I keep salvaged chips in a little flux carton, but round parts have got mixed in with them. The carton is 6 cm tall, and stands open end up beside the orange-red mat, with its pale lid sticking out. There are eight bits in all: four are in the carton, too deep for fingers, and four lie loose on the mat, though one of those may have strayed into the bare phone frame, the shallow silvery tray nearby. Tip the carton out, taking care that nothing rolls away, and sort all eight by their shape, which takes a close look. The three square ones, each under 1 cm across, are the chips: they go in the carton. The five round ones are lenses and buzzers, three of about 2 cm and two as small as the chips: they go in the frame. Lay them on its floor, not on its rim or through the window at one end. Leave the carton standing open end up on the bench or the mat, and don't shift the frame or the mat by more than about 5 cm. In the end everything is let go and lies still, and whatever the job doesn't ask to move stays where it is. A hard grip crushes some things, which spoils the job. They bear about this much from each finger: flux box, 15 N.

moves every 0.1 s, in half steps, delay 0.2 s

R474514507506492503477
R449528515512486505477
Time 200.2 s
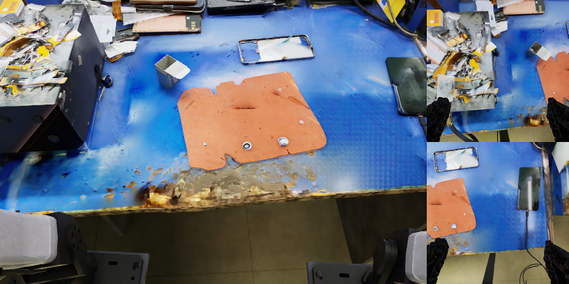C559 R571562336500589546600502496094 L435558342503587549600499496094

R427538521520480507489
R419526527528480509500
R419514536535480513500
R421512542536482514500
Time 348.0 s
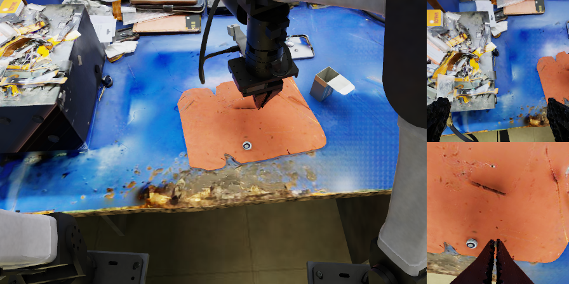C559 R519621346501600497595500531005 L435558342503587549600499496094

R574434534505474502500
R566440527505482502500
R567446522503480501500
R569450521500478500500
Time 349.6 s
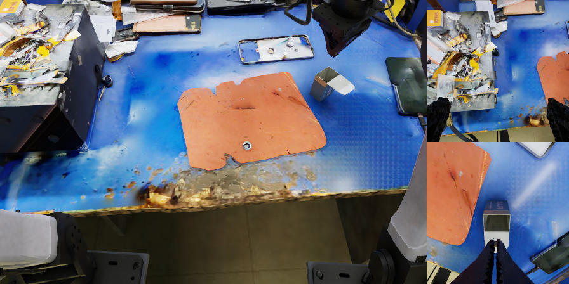C559 R550608364500600502580499560005 L435558342503587549600499496094

R510518490
R511520496
R510516501
R509510504
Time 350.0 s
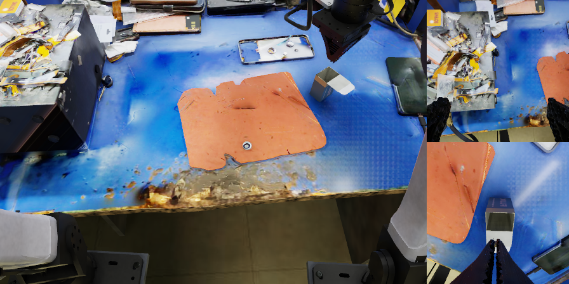C559 R550611362500600499580501560005 L435558342503587549600499496094

R509506504
R509502504
R511502503
R510502501
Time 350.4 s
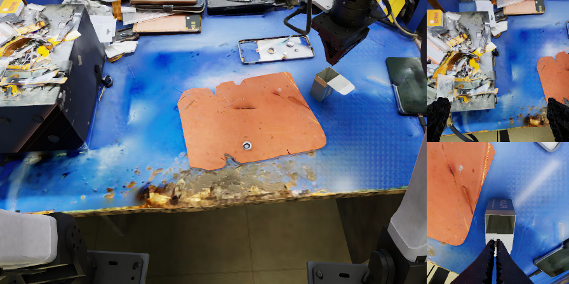C559 R550612362500600500580501560005 L435558342503587549600499496094

R510502501
R510502501
R510502501
R510502501
R509502500
R507500501
R504500500
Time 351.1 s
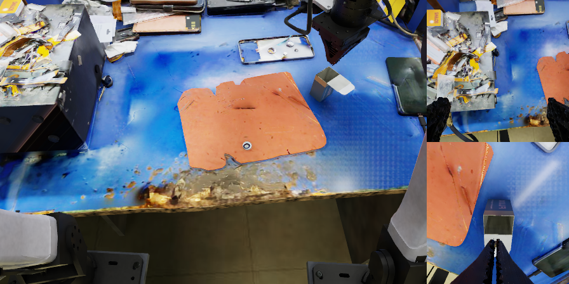C559 R551612362500600500580500560005 L435558342503587549600499496094

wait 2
R502506499
R502514499
R502522499
R501524502
R500522504
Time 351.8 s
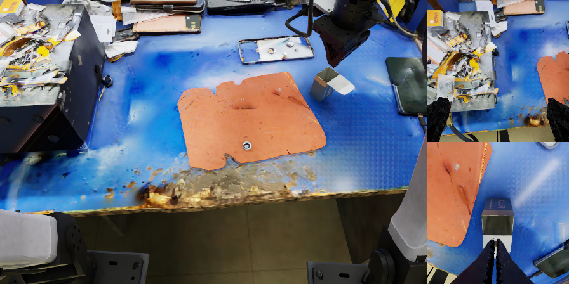C559 R551614361500600499580501560005 L435558342503587549600499496094

R501514506
R501514506
R501514506
R499518503
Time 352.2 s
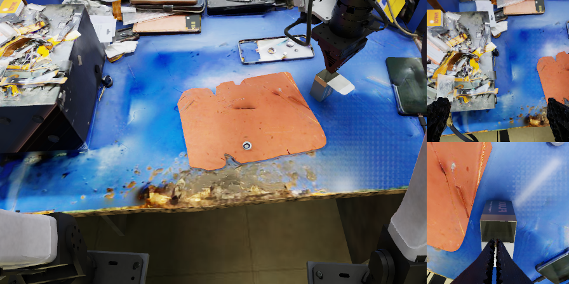C559 R551617362500600499580501560005 L435558342503587549600499496094

R499518503
R499518503
R500512504
R500506504
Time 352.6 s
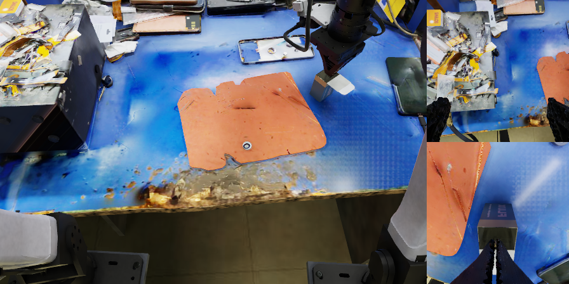C559 R551620362500600499580501560005 L435558342503587549600499496094

hold
hold
hold
hold
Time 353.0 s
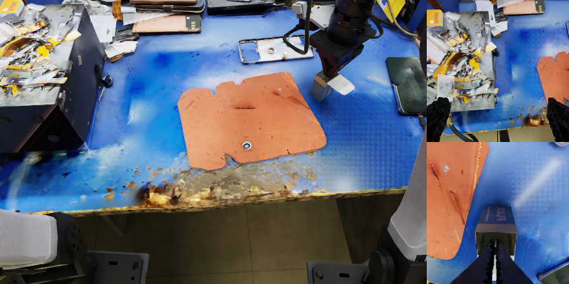C559 R551621362500600500580500560005 L435558342503587549600499496094

hold
R500500500500502500514
R500500500500502500506
hold
hold
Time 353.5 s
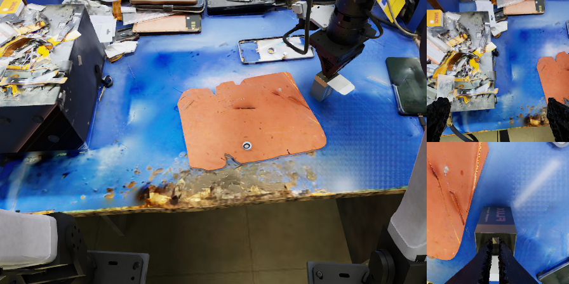C559 R551621362500600500580500560015 L435558342503587549600499496094

hold
hold
hold
R499460498
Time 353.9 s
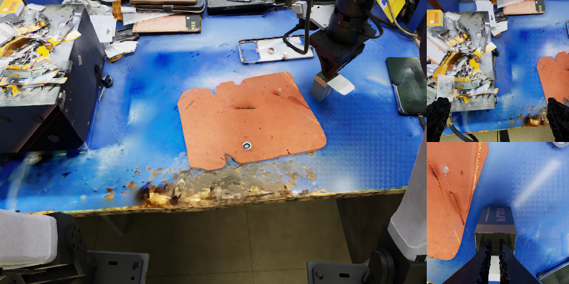C559 R551621362500600500580500560011 L435558342503587549600499496094

R499420498
R499382498
R501360493
R479410459493500499500
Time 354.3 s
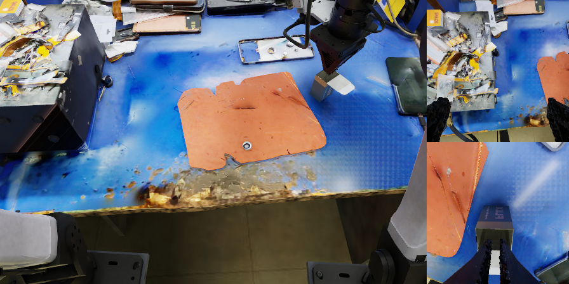C559 R551613365500600503580499560011 L435558342503587549600499496094

R458464429487500498500
R440504410486502499500
R447492431493500499500
R447480450
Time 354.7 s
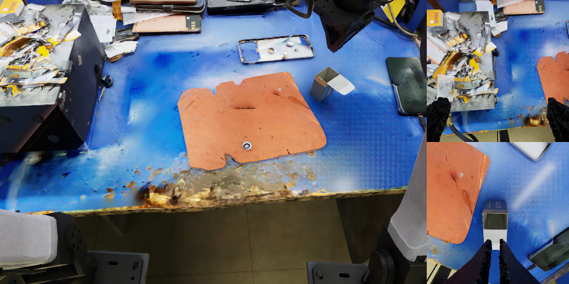C559 R547609360500600498580501560011 L435558342503587549600499496094

R445478460512504500500
R435490449510506501500
R447484468513504502500
R446486473513504502500
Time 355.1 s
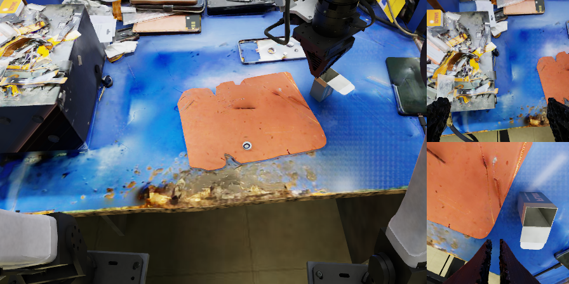C559 R539611350501600494580503560011 L435558342503587549600499496094

R443488472515506503500
R434496459514506504500
R445486471514504504500
R444486474514504504500
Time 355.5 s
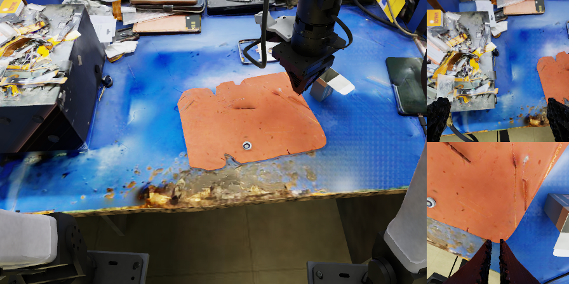C559 R531615344502600494580502561011 L435558342503587549600499496094

R441490473515506506500
R433498458512506505500
R446490469512504505500
R443488472513506507500
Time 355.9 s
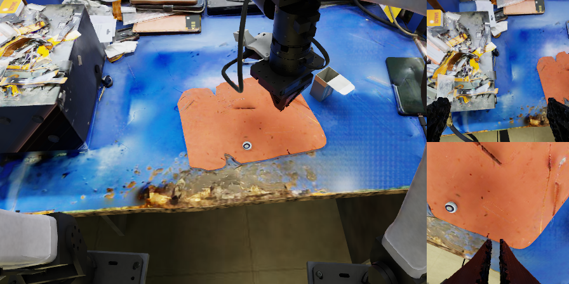C559 R522618337503600494579501561011 L435558342503587549600499496094

R443490472513506507500
R442492466511506508500
R443490468510504506500
R462496485511506508500
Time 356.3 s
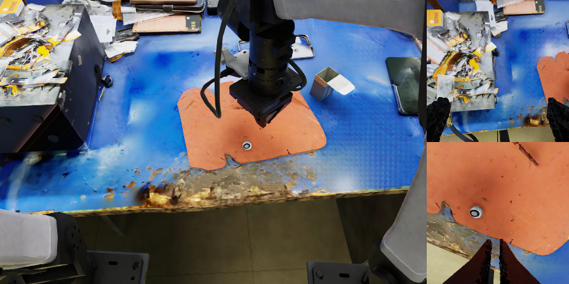C559 R514621331503600495579500561011 L435558342503587549600499496094

R478502498511506508500
R488506502508506507500
R487502505508504507500
R488500507508502507500
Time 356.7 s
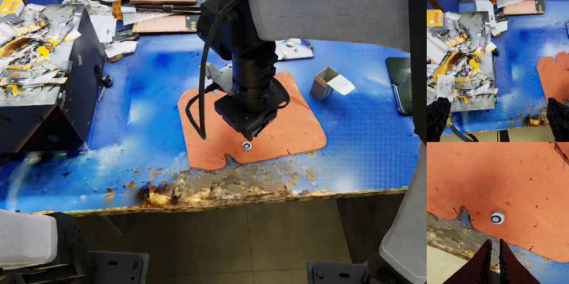C559 R511625328503600496580500560011 L435558342503587549600499496094

R489504504507502505500
R490506503505502504500
R490506503505502504500
R490506503505500504500
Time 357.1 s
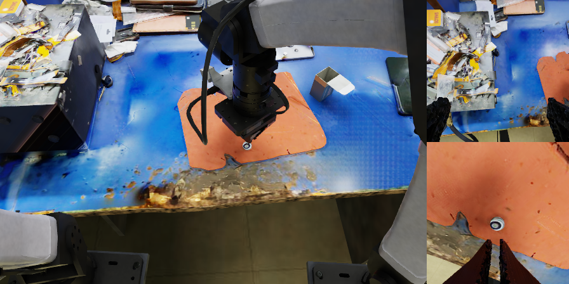C559 R511627329502600498580500559011 L435558342503587549600499496094

R491504500
R493500499
R491496500
R492496498
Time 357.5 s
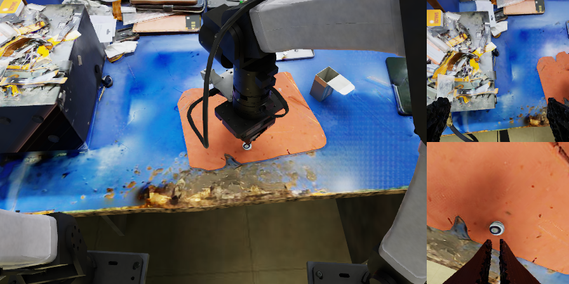C559 R510628329501600499580500559011 L435558342503587549600499496094

R492496498
R495496498
R495496498
R494496497
R494496497
R494496497
R494494497
R494494497
R495494498
R495494498
R495494498
R495494498
R495494498
R495496498
R495496498
R495496498
R497496499
R497496499
R498496501
R498496501
R498496501
R500502500501500502523
R503510501501500502523
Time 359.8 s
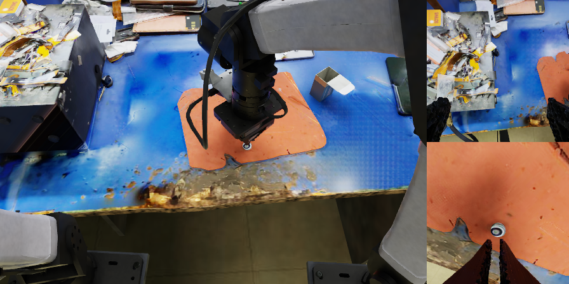C559 R510628329501600499580500559011 L435558342503587549600499496094

R504518500501500502512
R504514503
R500516504
R498518505
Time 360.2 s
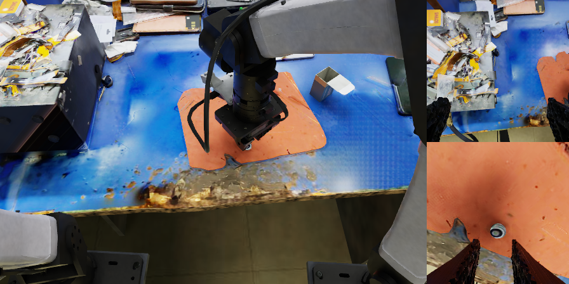C559 R511630329501600499581500559034 L435558342503587549600499496094

R499522503
R498524501
R498526501
R500528500
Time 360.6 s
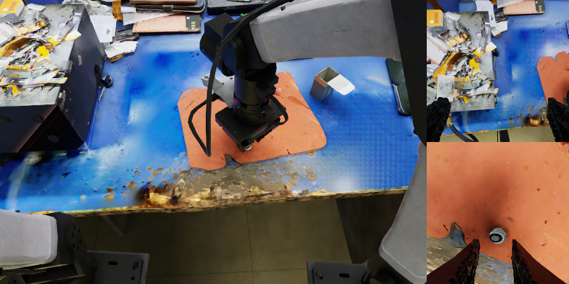C559 R510632329500600501580500559034 L435558342503587549600499496094

R501526502
R501518502
R498512501
R500512500
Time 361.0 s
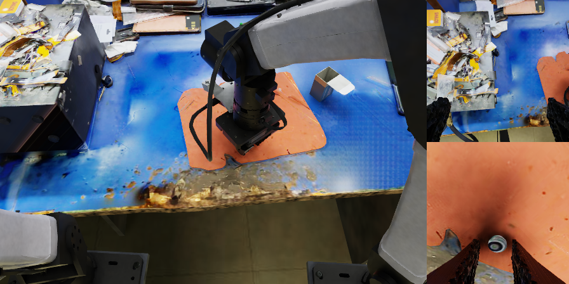C559 R510634329500600500581500559034 L435558342503587549600499496094

R502512499
R502512499
R502512499
R502512499
R500512500
R499512498
R499512498
R502512499
R502512499
R502512499
R502512499
R502512499
R502512499
R500512500
R502512499
R499512498
R499512498
R499512498
R502512499
R502512499
R500506500499500498495
R499500498499500498495
R502500499499500498493
R503500501499500498493
R503500501499500498493
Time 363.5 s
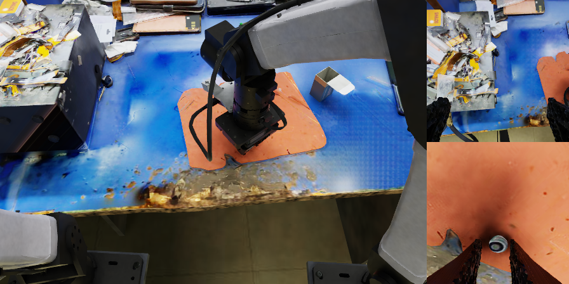C559 R510634329500600500581500559028 L435558342503587549600499496094

R501500502499500498493
R501500502499500498493
R501500502499500498493
R501500502499500498493
